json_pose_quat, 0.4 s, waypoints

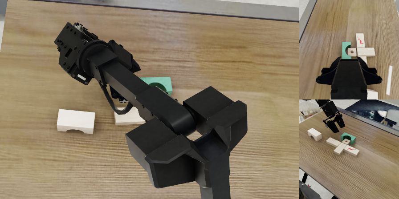R 330 98 61, 3 -63 -77, -100 -5 1, 40. Camera 0 185 710, 41 -16 -90, -4 -99 15
{"arm": {"position": [0.330, 0.098, 0.061], "rotation": [0.234, 0.685, -0.647, 0.241], "gripper": 0.040}}

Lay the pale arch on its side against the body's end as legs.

{"arm": {"position": [0.272, 0.190, 0.059], "rotation": [0.284, 0.627, -0.677, 0.261]}}
